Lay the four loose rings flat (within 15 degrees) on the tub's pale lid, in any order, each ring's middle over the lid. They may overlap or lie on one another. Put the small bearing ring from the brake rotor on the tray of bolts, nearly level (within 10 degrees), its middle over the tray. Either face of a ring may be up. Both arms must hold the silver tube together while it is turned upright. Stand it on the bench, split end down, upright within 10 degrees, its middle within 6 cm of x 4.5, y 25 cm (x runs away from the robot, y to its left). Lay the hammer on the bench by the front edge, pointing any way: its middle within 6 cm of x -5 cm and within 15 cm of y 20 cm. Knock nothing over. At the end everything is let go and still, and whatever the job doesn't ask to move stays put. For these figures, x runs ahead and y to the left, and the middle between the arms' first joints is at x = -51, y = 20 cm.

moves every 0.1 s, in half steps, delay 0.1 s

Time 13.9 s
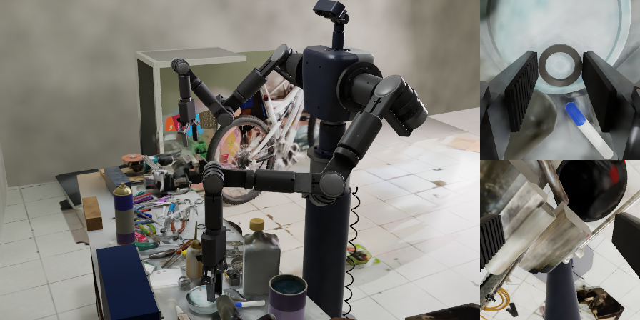C519 R447672794507600502543495590075e483647825 L483708565500600499543501590039e562631583

hold
hold
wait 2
L500480500
L503460499
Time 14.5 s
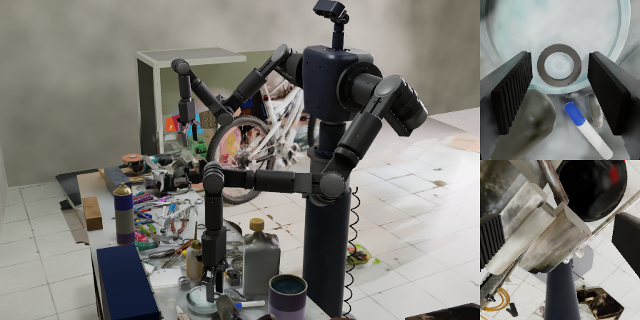C519 R447672794507600502543495590075e483647825 L484708566500600500543500590044e563631583

L508438524500486504508
L518424549499472508508
L524422562498470510506
L525420565498472510500
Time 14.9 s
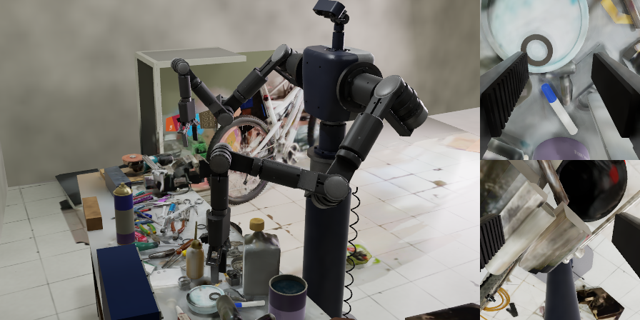C519 R447672794507600502543495590075e483647825 L487692574496600499526502597050e565634582

L524416567498472510500
L524416568498472510500
L523416570500472511500
L521414570500472511500
